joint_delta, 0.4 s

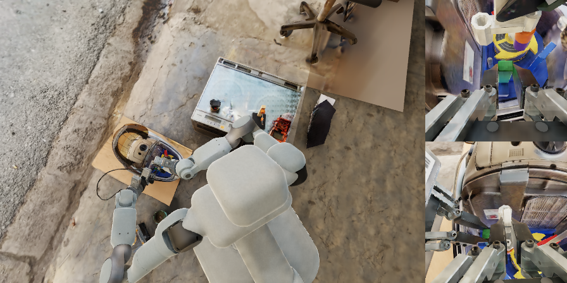R joints -18 87 -68 86 77 -19 51, 392 265 207, 53 48 -70, 67 -74 0, 8. L joints 77 -28 -9 -91 -29 7 33, 372 289 155, 40 -54 -74, -79 -61 2, 16. Camera 23 89 1531, 23 -13 -96, -49 -87 0

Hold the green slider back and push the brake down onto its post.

R474507501459476512474492 L504502497500499497500490
